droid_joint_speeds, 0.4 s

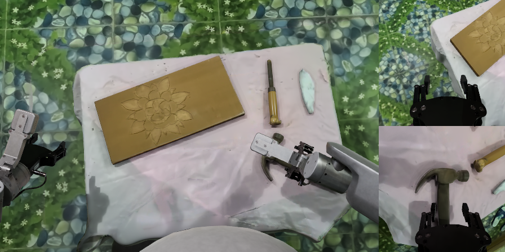R joints 23 53 -70 -96 19 47 11, 334 -250 69, 28 6 -96, 87 -44 23, 51. L joints 22 60 12 -105 -50 27 -1, 376 332 166, 61 -21 -77, -33 -94 0, 60. Camera 127 17 1298, 24 -1 -97, -4 -100 0

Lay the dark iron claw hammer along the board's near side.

[0.11, -0.14, -0.07, 0.29, -0.02, -0.12, 0.23, 0.25, 0.00, 0.00, 0.00, 0.00, 0.00, 0.00, 0.00, 0.14]
